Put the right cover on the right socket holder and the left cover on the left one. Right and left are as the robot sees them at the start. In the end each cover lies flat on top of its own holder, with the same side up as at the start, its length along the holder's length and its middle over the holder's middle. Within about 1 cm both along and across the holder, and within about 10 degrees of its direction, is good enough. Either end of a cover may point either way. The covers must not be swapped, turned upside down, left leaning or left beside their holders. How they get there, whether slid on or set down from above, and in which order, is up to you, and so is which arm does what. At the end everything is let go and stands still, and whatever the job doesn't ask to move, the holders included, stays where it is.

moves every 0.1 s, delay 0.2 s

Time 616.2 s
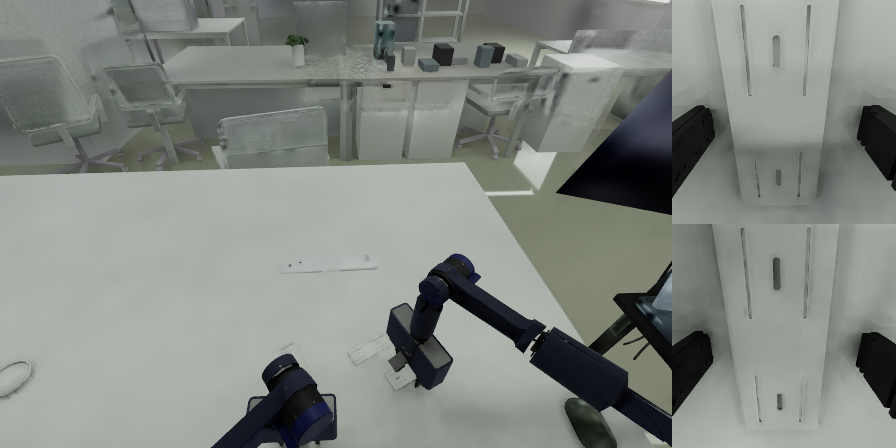C540 R539685336499600500455499589065e606607280 L479685302501600500600499503064e420636242 E500540

R500501500500500499474 L500500500500500500474
R500501501500500500488 L500500500500500500488
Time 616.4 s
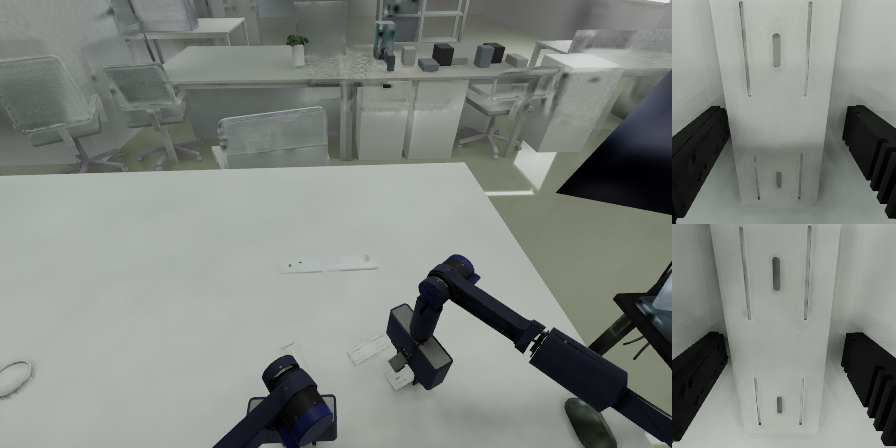C540 R539685336499600500455500589038e606607280 L479685302501600500600499502038e420636242 E500540

R500500500500500500488 L500500500500500500488
R500500500500500500488 L500500500500500500488
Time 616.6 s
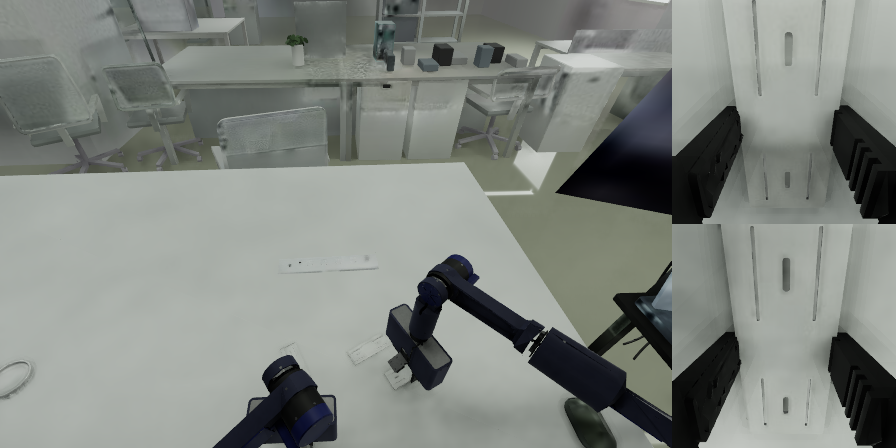C540 R538685336499600500454500589038e606607280 L479685302501600500600499502038e420636242 E500540

R500497500 L500497500
R500492500 L500492500
R500489500 L500489500
R500488500 L500488500
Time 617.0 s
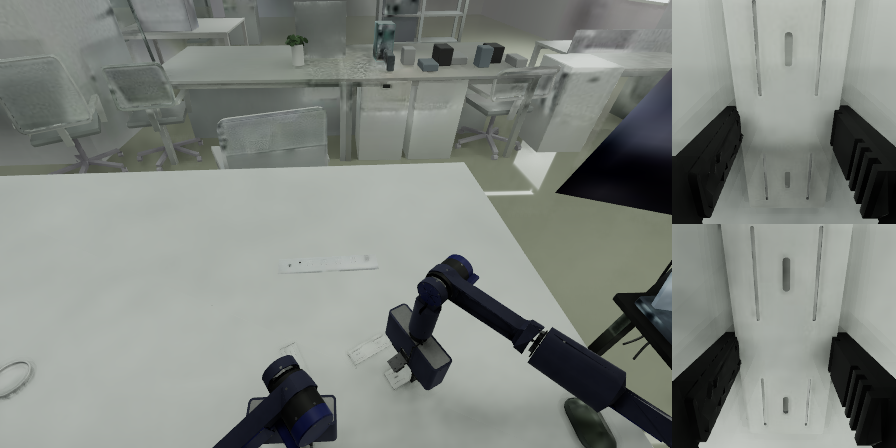C540 R539685336500600500454500589038e606607280 L479684302500600500600500502038e420636242 E500540

R500493500 L500493500
hold
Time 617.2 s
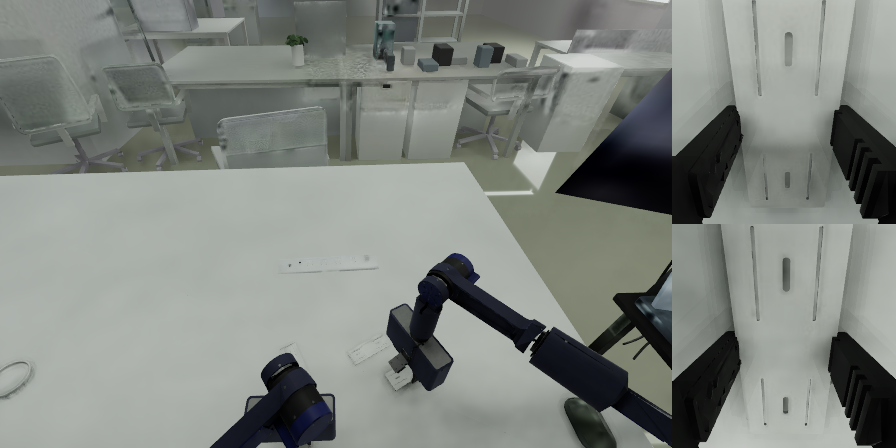C540 R539683335500600499454500589038e606606281 L478682302500600500600500502038e421636242 E500540

hold
hold
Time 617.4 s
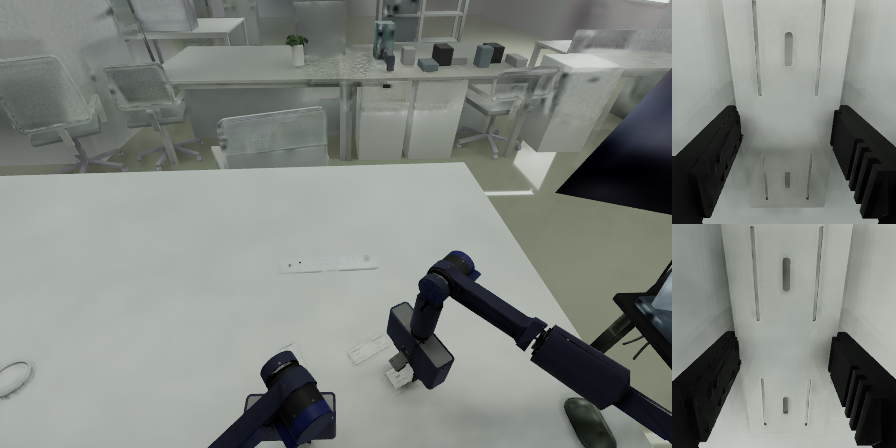C540 R539683335500600499454500589038e606606281 L478681302500600501600500502038e421636243 E500540

R497499502 L499499506500497500490
R494498504 L498498512500495500490
R492498505 L498498514500495500490
